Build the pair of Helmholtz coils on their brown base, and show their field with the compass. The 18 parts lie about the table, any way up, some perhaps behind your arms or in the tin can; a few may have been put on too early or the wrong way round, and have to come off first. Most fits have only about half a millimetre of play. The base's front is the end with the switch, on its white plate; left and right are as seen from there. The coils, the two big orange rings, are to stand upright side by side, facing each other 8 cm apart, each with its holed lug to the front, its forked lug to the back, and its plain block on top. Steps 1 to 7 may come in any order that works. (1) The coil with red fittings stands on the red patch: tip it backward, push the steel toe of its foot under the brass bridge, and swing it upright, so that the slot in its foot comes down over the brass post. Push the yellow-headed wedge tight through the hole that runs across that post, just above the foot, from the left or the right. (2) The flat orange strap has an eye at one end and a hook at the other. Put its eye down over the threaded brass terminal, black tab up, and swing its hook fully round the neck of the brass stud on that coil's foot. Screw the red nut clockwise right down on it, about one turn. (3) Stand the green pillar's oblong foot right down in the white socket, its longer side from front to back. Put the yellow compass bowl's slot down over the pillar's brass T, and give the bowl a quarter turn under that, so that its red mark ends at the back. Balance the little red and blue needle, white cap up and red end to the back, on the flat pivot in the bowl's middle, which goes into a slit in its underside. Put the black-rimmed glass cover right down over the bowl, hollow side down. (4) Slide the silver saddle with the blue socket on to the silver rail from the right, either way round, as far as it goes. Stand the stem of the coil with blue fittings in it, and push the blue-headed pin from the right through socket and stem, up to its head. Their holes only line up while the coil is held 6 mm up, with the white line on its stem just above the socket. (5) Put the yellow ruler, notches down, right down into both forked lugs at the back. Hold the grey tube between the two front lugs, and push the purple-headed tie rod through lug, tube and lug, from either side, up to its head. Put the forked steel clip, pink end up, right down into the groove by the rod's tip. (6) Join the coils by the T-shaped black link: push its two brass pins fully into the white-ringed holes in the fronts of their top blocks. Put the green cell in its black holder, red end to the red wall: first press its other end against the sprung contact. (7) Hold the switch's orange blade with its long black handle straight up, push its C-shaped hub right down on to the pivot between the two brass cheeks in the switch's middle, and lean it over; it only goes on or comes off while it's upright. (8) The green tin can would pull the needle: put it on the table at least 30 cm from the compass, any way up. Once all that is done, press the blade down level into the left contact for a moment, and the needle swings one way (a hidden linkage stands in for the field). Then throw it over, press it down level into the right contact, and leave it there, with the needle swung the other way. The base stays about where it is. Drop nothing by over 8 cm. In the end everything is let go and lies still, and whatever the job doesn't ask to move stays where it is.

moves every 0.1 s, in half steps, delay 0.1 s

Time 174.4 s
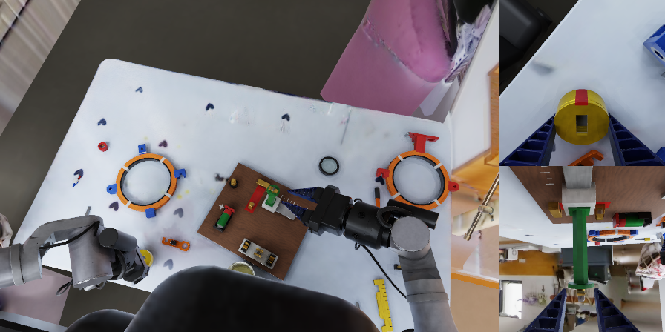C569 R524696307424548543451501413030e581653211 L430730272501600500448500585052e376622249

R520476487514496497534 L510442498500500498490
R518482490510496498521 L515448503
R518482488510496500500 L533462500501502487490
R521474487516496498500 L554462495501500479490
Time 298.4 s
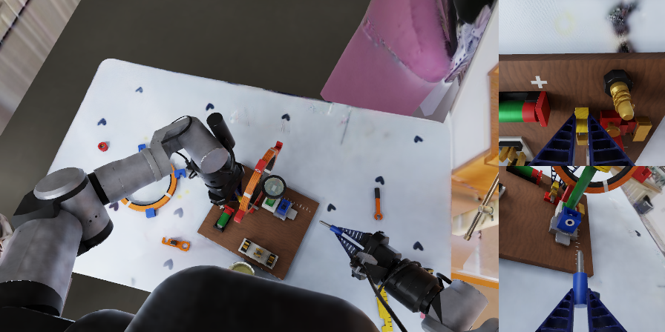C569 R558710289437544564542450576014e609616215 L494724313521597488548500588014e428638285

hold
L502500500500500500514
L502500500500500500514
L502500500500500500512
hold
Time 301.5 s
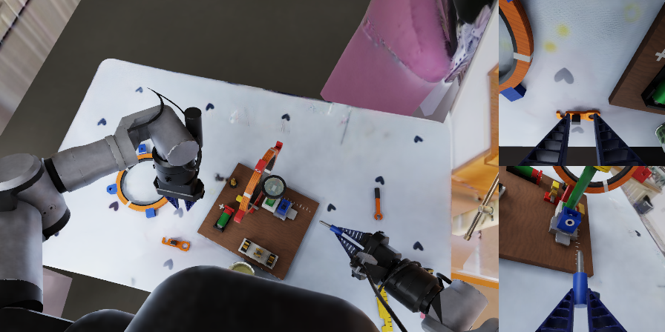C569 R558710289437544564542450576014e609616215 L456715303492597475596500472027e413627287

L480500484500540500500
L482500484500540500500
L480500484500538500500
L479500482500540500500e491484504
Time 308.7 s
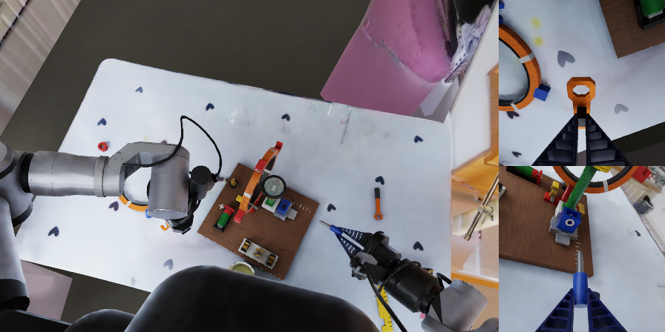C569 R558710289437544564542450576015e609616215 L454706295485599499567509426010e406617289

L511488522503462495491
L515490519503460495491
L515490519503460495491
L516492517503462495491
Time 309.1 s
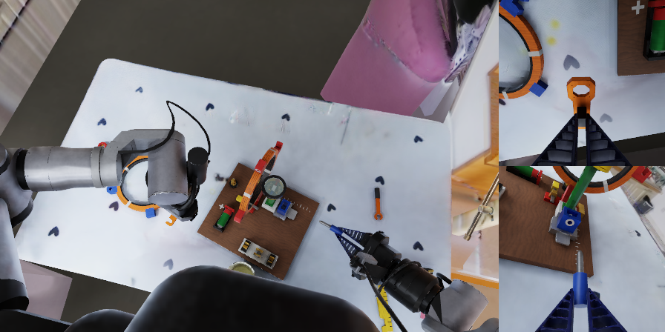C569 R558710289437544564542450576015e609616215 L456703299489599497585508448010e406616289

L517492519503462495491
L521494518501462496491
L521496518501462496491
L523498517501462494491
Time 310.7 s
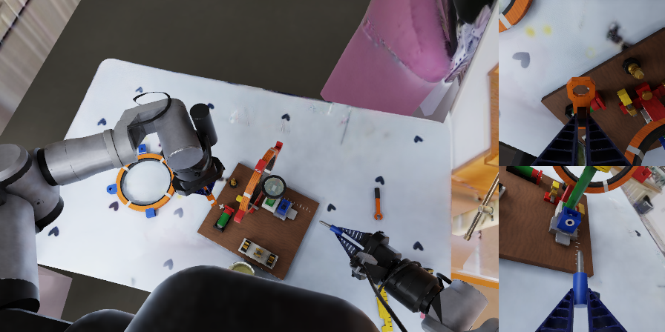C569 R558710289437544564542450576015e609616215 L477704312508600494583497555010e413623289

L531510519497462495491
L533512519497462495491
L533512519497462495491
L533512519494462493491
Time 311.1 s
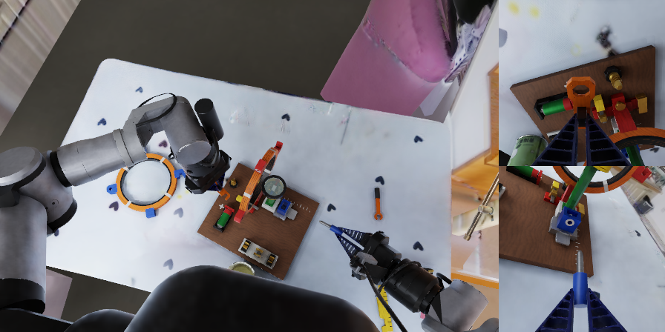C569 R558710289437544564542450576015e609616215 L484707316513599494564496576010e417626289

L534512521494462493491
L535514518494462493491
L533514519494464493491
L519508512497478497491
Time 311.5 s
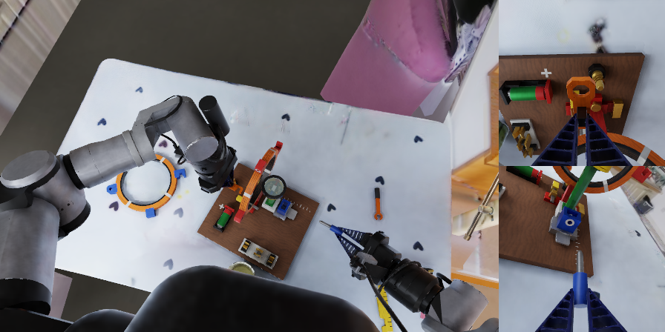C569 R558710289437544564542450576015e609616215 L491709319520598494541497591010e421629289

L515506511497482497491
L519506512497478497491
L519508512497478497491
L514506509497486497491
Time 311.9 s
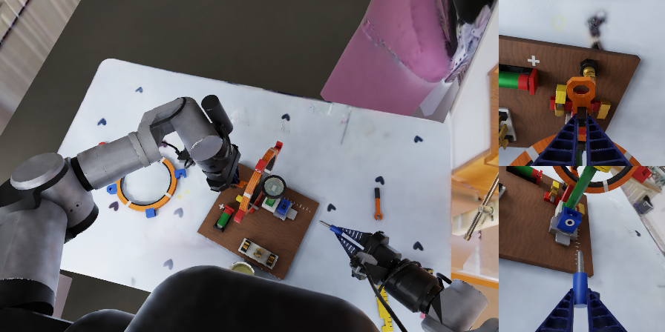C569 R558710289437544564542450576015e609616215 L495711321522597495528498596010e423631289

L510506508497488497491
L510504508497488497491
L512504505498488499491
L512504505498488499491
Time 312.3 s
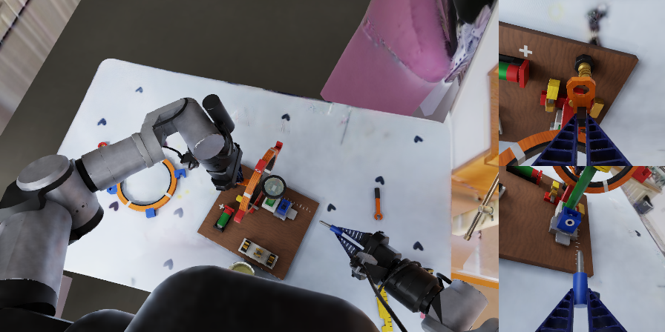C569 R558710289437544564542450576015e609616215 L497712322524597495520500598010e425632288

L512502507500490498491
L508502508500492498491
L503500503
hold
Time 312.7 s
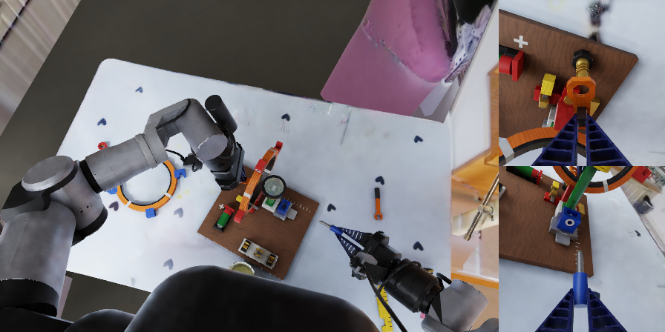C569 R558710289437544564542450576015e609616215 L498712323525597496515500599010e426632288

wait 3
L500504502
L500510500
L500514500500502498491
L500510500
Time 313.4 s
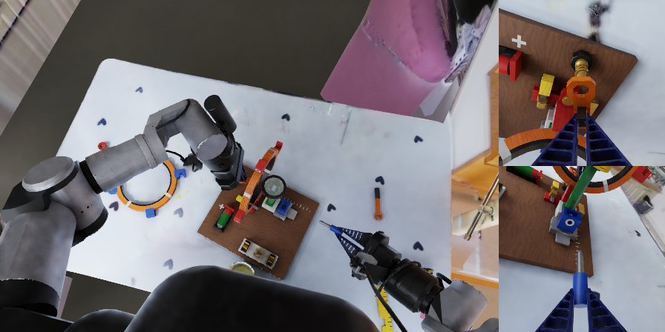C569 R558710289437544564542450576015e609616215 L499713323526596496515500599010e426633288

L498508499
L500510498
L500514498
L500512500
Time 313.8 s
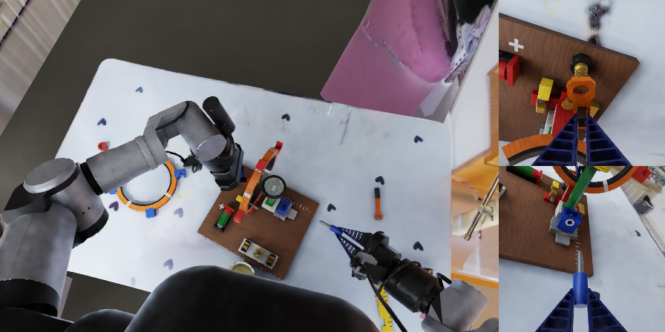C569 R558710289437544564542450576015e609616215 L498715323527596496515500599010e426634288

L500512500
L500512500
L500512498
L498512500
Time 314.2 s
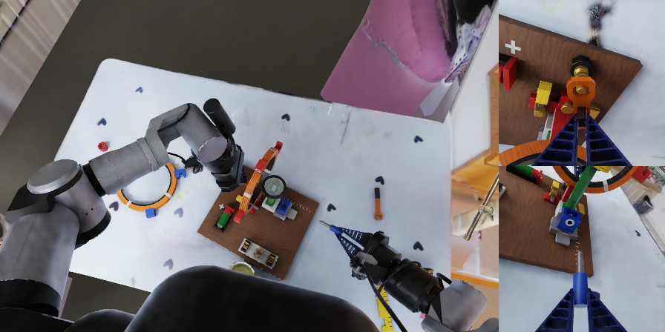C569 R558710289437544564542450576015e609616215 L499717323527596496515500599010e427634287

L498512499
L500500500
L500500500
hold
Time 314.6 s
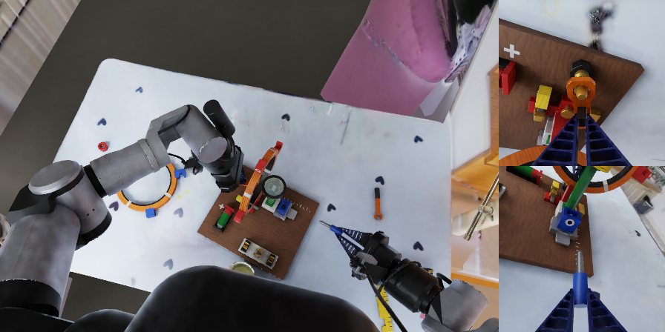C569 R558710289437544564542450576015e609616215 L498718323526596496515500599009e427635287

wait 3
L500506498
L501508498
L501508498
L502508500
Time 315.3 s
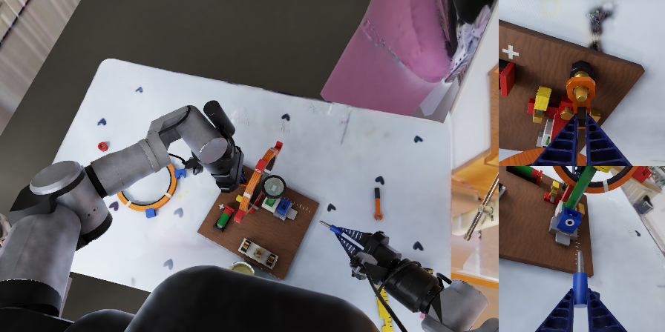C569 R558710289437544564542450576015e609616215 L498719323526596496515500599010e428635287

L501508498
L501508498
L502508500
L504508499
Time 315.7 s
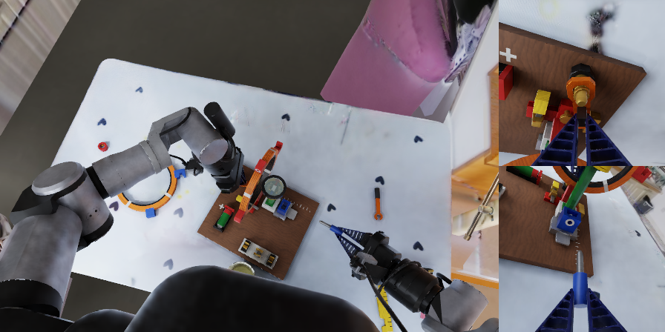C569 R558710289437544564542450576015e609616215 L498720323526596496515500599010e428636287

L504508501
L506508501
L508506500
L510504498
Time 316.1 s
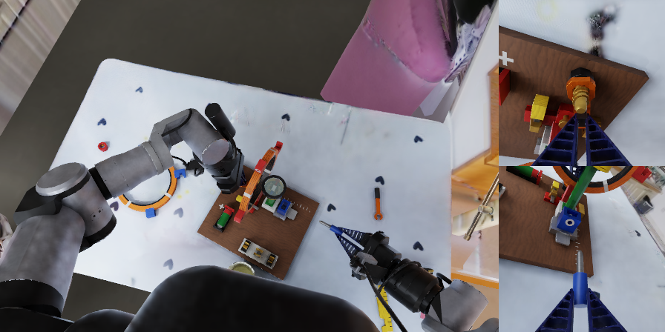C569 R558710289437544564542450576015e609616215 L498722323526596495515501599010e429636286

L508500498
L507496496
L505494495
L503494495
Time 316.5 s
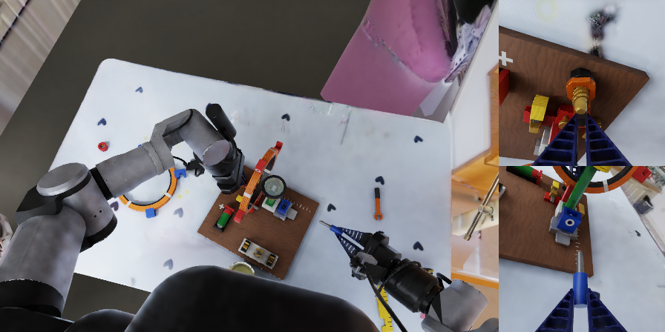C569 R558710289437544564542450576015e609616215 L498722323526597496515500599010e429636286

L503498497
L504504499
L504506501
L506506501
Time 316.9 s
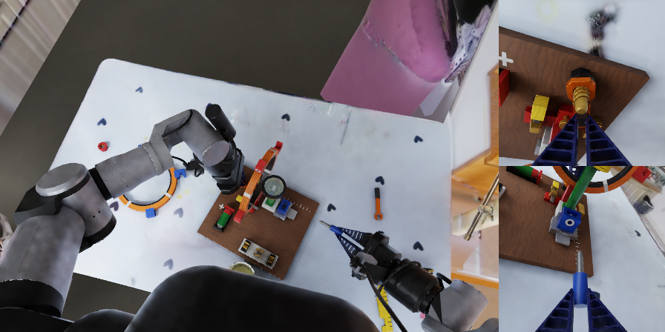C569 R558710289437544564542450576015e609616215 L498722323526596496515500599010e429636286

L506504501
L506498499
L503492497
L503494497
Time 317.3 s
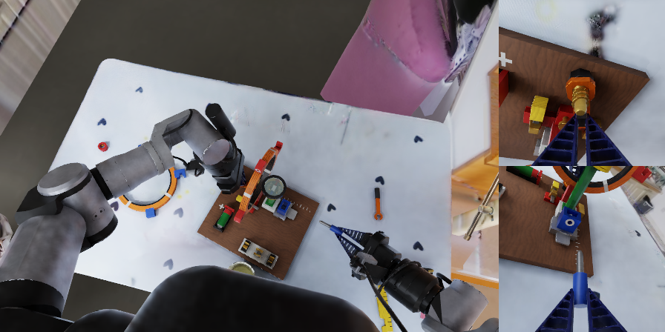C569 R558710289437544564542450576015e609616215 L498722323526596496515500599010e430636286

L506500499
L506504499
L506506499
L500500500
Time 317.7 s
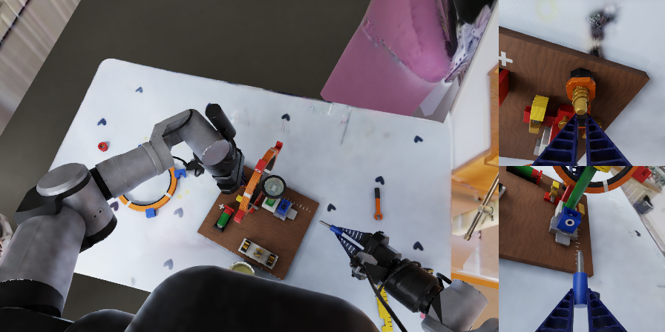C569 R558710289437544564542450576015e609616215 L499722323526596496515500599010e429636286

hold
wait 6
L500502500
L498504500
L498504500
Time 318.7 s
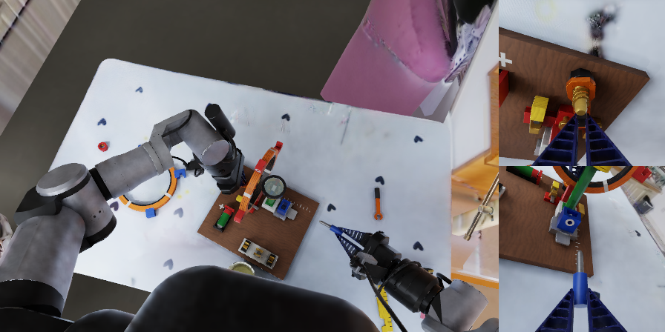C569 R558710289437544564542450576015e609616215 L498722323526596496516500599010e429636286

L500500500
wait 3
L498500499500504500491
L498500499500508500491
L497500497498512500491
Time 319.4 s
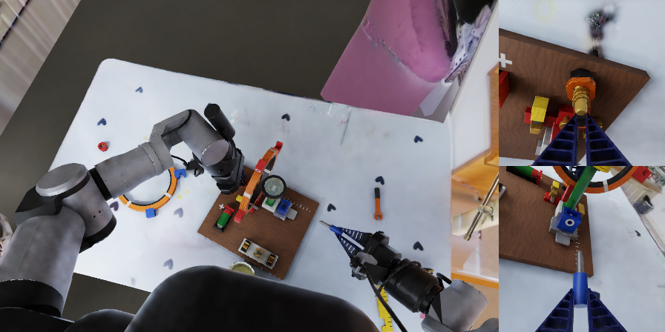C569 R558710289437544564542450576015e609616215 L498722323527596495519500598010e429636286

L497500497499514502491
L498500499500512502491
L498500499500512500491
L497502497500514500491
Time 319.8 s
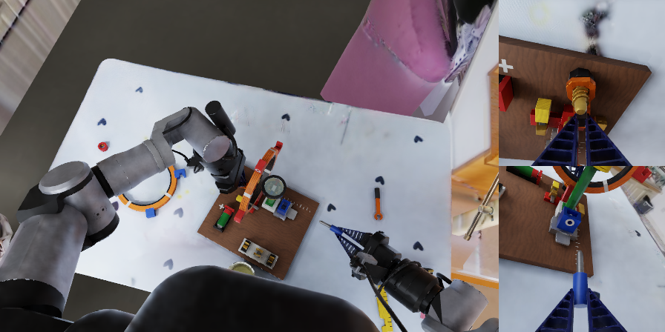C569 R558710289437544564542450576015e609616215 L498722322526596492528500596010e431635287

L497502497500514500491
L497500497500512500491
L497500497500512502491
L497500497499514502491
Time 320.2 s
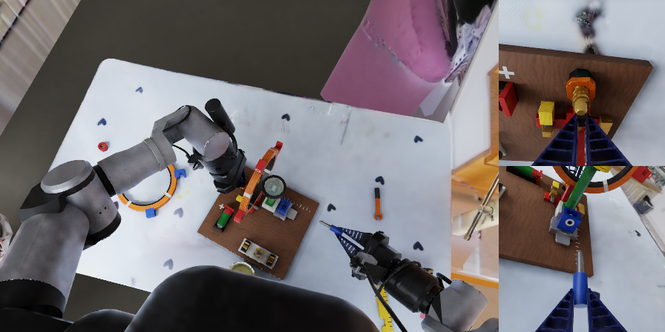C569 R558710289437544564542450576015e609616215 L498722322525596490537500593010e432635287

L497502497498514500491
L496502499500512500491
L498500499500512500491
L497500497500514502491
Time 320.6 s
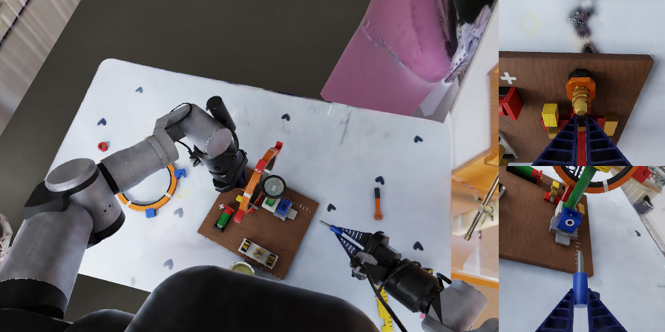C569 R558710289437544564542450576015e609616215 L498722321524596487546500589010e434634288

L497500497500514502491
L498500499500512500491
L495502497498514500491
L495502497498514500491
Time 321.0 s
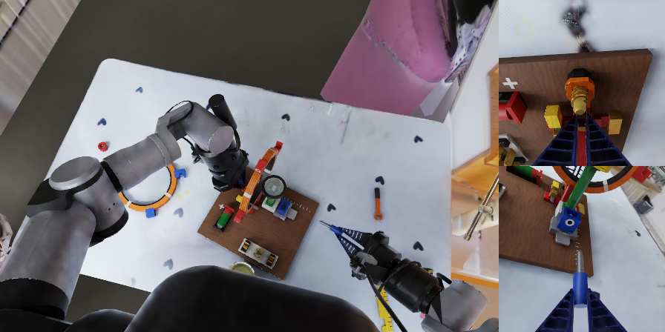C569 R558710289437544564542450576015e609616215 L497722321523596485555500584010e436634288

L495502495499514502491
L495502495500508502491
L495502497
L495502495
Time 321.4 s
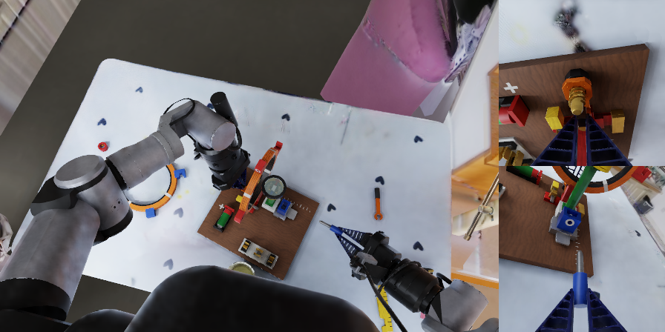C569 R558710289437544564542450576015e609616215 L497722321522596485559499581010e437633289

L495502495
L495502497
L495502497
L495502495
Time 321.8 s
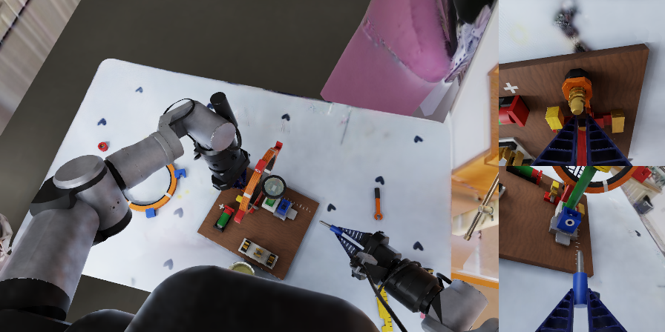C569 R558710289437544564542450576015e609616215 L497722321522596485559499581010e437633289

L495502495
L495502497499500502514
L495502497499500502510
L497502497498500500507
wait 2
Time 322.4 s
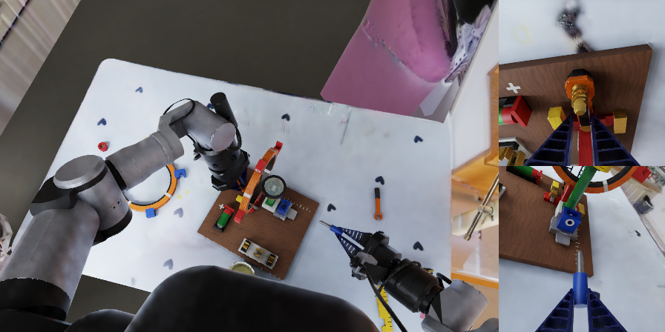C569 R558710289437544564542450576015e609616215 L497722320522596484559500580020e436633289

hold
L493470504
L487440507500498500500
L471446517502484500526
L461466516500474500526
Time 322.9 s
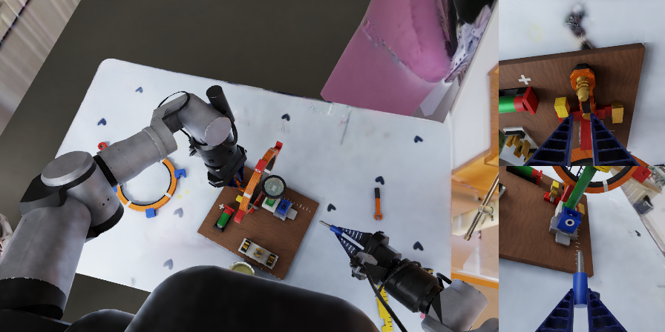C569 R558710289437544564542450576015e609616215 L494714322523596485555500584030e430631289

L446490515500466500516
L446498517500464500500
L440504516500462502500
L443502518500462500500
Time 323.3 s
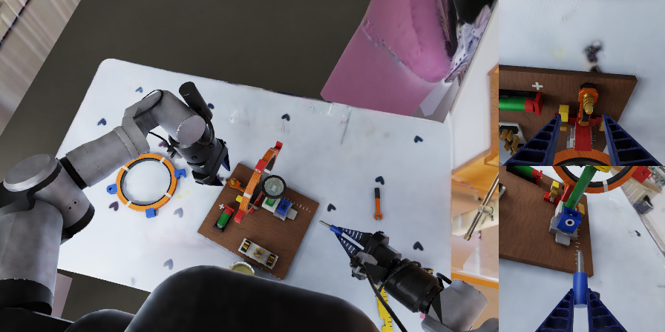C569 R558710289437544564542450576015e609616215 L483713325525596491531501595046e418630287

L443502518500462500500
L443502518500462500500
L443502518500462500500
L441502518500462502500
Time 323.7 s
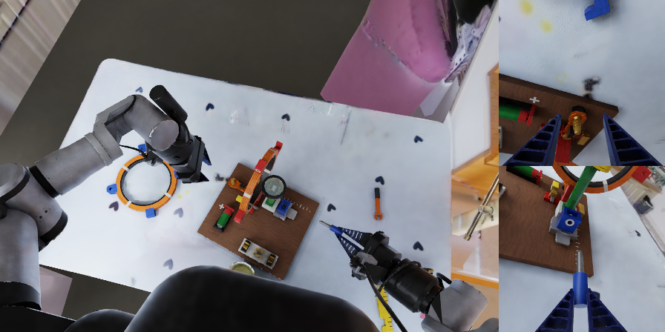C569 R558710289437544564542450576015e609616215 L471713329527596498503501600046e408630283

L443502518500462502500
L443502518502462500500e462504472
L441502518502462500500e464504471
L443502518500460500500
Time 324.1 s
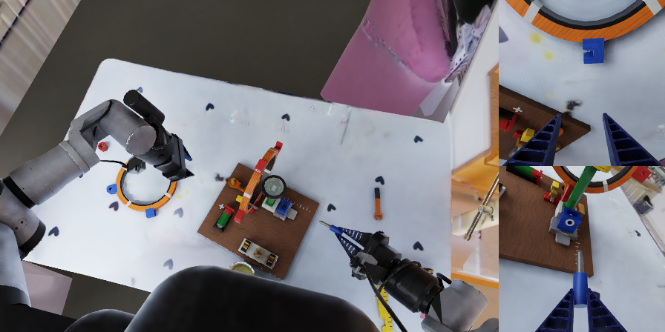C569 R558710289437544564542450576015e609616215 L459714333526596506475501597046e400629278

L443500520500460502500
L443502518500462502500
L441502518500462500500
L441502518500462500500
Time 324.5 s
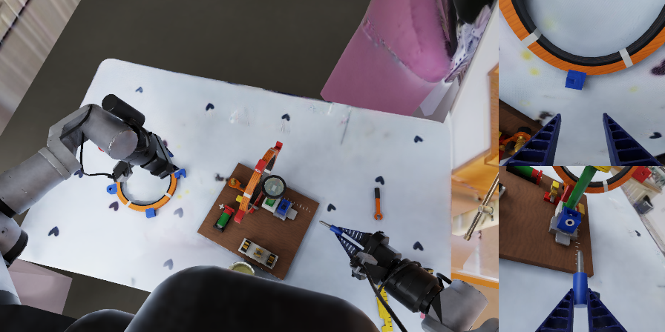C569 R558710289437544564542450576015e609616215 L447714337523597513448501585046e394628274

L439502519500462502500
L441502518500462502500
L441502518500460500500
L441502518500460500500
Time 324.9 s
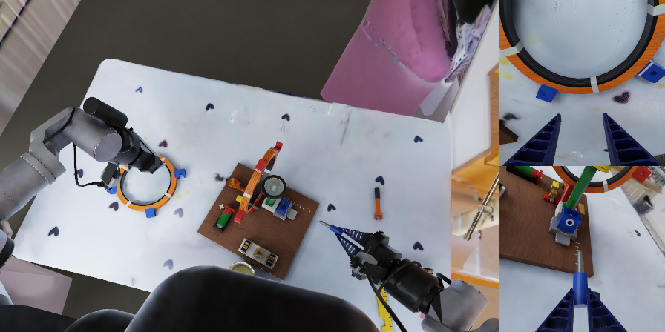C569 R558710289437544564542450576015e609616215 L436715341518597518426501567046e390627271

L439502519500462502500
L439502521500462502500
L437502519500460502500
L437502519500460502500
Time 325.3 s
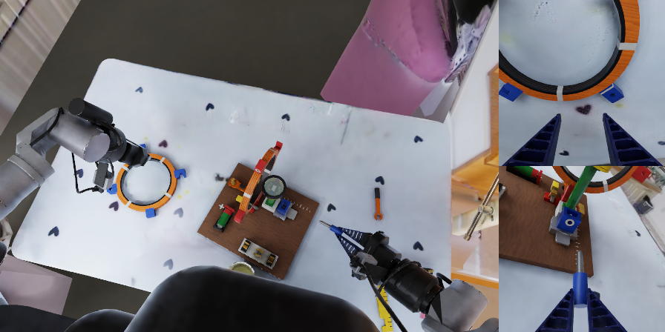C569 R558710289437544564542450576015e609616215 L424715344512597523410501543046e388627269

L439502519500460502500
L439500521502460500500
L439502519500462500500
L436502517500462502500
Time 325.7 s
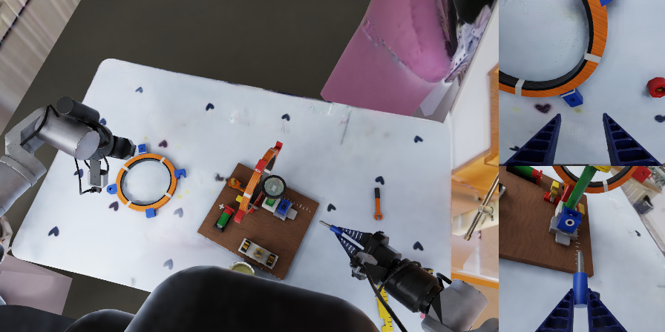C569 R558710289437544564542450576015e609616215 L411716348505597525401501516046e388627269

L439502519500460502500
L443502520500462500500
L464500513500476500500
L470498511500480502500
